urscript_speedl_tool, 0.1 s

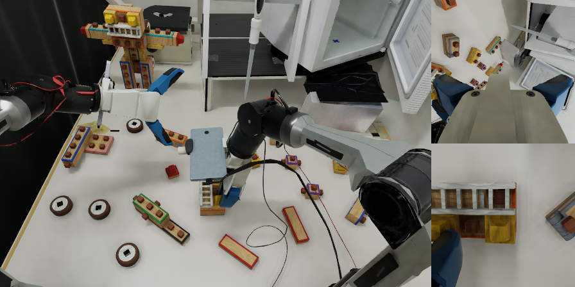R 49 644 387, -21 98 -2, -3 1 100, 16. L -65 487 540, 80 43 41, 15 -81 56, 47. Camera 705, 4 75 66, 100 -5 0

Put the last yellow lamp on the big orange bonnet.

speedl(in_tool([0.000, 0.000, 0.000, 0.00, 0.00, 0.00]), a=5) # right
rq_move(255) # right
speedl(in_tool([0.000, 0.000, 0.000, 0.00, 0.00, 0.00]), a=5) # left
rq_move(170) # left
